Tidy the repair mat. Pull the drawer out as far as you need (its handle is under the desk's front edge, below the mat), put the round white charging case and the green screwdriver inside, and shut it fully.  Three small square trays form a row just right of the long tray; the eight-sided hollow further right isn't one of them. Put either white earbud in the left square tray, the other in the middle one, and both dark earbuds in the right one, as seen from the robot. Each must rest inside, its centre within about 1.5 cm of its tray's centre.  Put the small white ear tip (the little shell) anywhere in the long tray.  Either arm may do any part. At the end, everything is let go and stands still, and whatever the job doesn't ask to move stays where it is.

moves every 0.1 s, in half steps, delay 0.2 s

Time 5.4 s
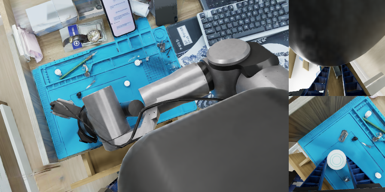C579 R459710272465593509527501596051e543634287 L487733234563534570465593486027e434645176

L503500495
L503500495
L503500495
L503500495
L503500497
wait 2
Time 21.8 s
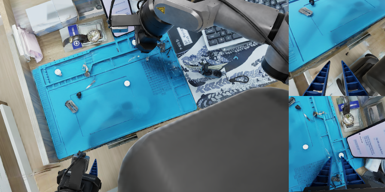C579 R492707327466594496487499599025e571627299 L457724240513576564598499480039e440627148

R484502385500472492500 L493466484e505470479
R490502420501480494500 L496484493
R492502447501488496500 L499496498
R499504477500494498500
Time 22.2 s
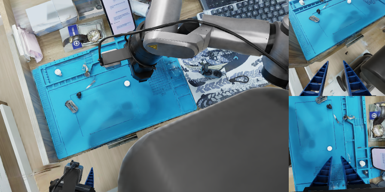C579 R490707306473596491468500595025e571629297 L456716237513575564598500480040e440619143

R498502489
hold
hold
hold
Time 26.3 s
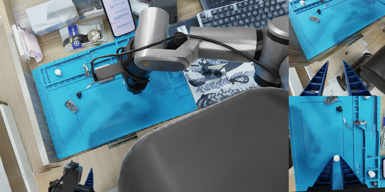C579 R487712302474596491468500595016e566631296 L456716237513575564598500480040e439619143

R458494558500552502490
R451492569502558500490
R449492568502560500490
R452494565501556502490
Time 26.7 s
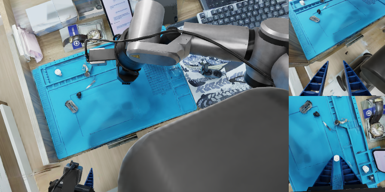C579 R481711312473596499497500600016e561631296 L456716237513575564598500480040e439619143

R455496559500550502490
R468514542500536500490
R475528527500522500490
R489532510500510500490
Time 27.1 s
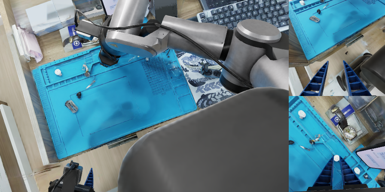C579 R473711325474596510535500594016e549630294 L456716237513575564598500480040e439619143

R495524503
R498514500500500500514
R500508498500500500509
R499502498500500502506
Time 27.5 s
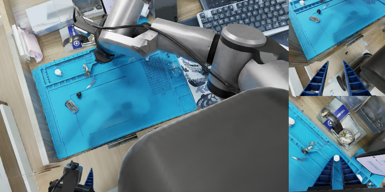C579 R470716327475596512542500591016e543629292 L456716237513575564598500480040e439619143

hold
R501486496e509490512
R501470494e516488518
R497460487502492500509
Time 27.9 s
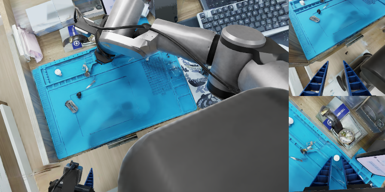C579 R471716327475596511542500591025e544629292 L456716237513575564598500480040e439619143

R488460471501486502509
R472474444501472504505
R461488421501460506500
R450496400500452508500
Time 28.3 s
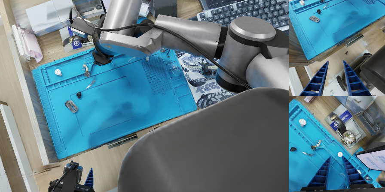C579 R469709323473596510535500594032e547628294 L456716237513575564598500480040e439619143

R444496390500450510500
R450496398500456510500
R457496412500460508500
R471498440499472504500
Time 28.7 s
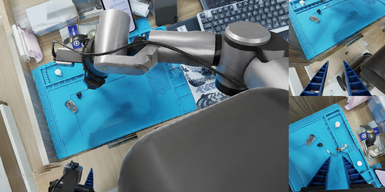C579 R458707302464593500498500600033e545630293 L456716237513575564598500480040e439619143

R480498462500484502500
R491498486500494502500
R496500493
hold
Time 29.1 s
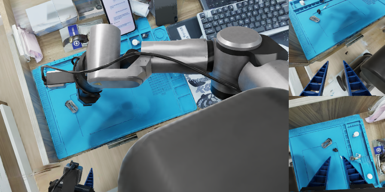C579 R454707294463593494485500599033e543630291 L456716237513575564598500480040e439619143

hold
R493514496
R487528495
R485542492
R483550494
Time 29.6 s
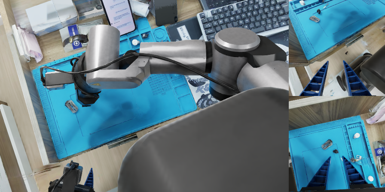C579 R452709293462592494484500599033e541631289 L456716237513575564598500480040e439619143

R487540495
R493526494
R497512495500500500467e491490502
R499504496500500500467e496488509
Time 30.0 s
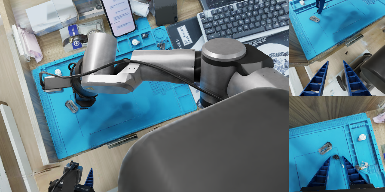C579 R450716293463593494484500599033e537632286 L456716237513575564598500480040e439619143

R501500504502498499481
R500498502500498500482
R500484500500500500482
R500470500
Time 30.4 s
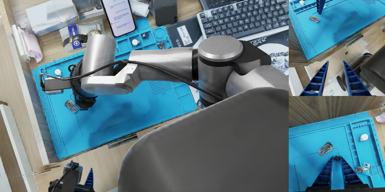C579 R450717292463593494484500599019e536630287 L456716237513575564598500480040e439619143

R496466501
R496468501
R498480501
R498492501
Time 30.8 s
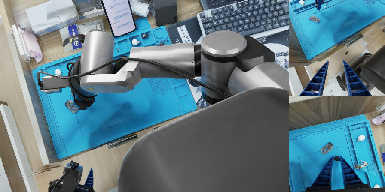C579 R450713292463593494484500599019e537629288 L456716237513575564598500480040e439619143

hold
hold
R512496511500504500490 L498486510498498501490
R526496522500506500490 L493472521496494501490
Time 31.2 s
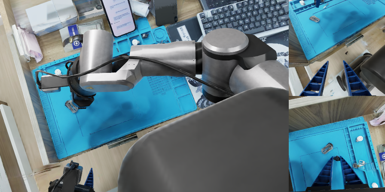C579 R450711292463593494484500599019e538628290 L456716237513575564598500480040e440619143

R558498549500514500490 L485440546492484500494
R583498565500522500490 L477420562487478501500
R599498579500526500490 L476416576491478502500
R599496577500526500490 L475426578491478502500
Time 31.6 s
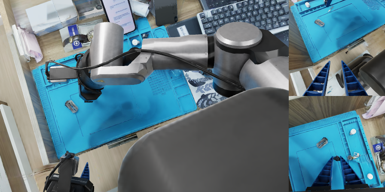C579 R460710301462593498494500600019e548628294 L453706244507580559600498490030e443624146

R600496581500526500490 L474440584489476502500e505602592
R602496580500526500490 L474446593489474504500e493606626
R602496580500528500490 L473456605489472504500
R600494579500528500490e577500496 L476466611487472503500
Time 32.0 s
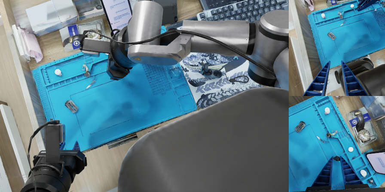C579 R480709318463593505513500599019e566628298 L448695259496587550599499510030e440638162

R592496573500524500490e564500490 L474476611485470501500e278392727
R585498565498524500490 L453484604477468509500e306348740
R559516545498516500490 L439492609478464513500e393372719
R538532532500510500490 L435498612480464514500e465416673
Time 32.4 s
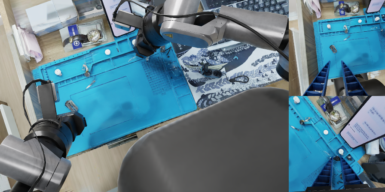C579 R497708332464593511529500596019e578627298 L448692275492591542597497525030e424640191

R516536510 L457512597486474509500
R504532501 L480534577487474503500
R499520496500500500514 L481550572487474503500
R503508497500500500509 L482558568487476503500
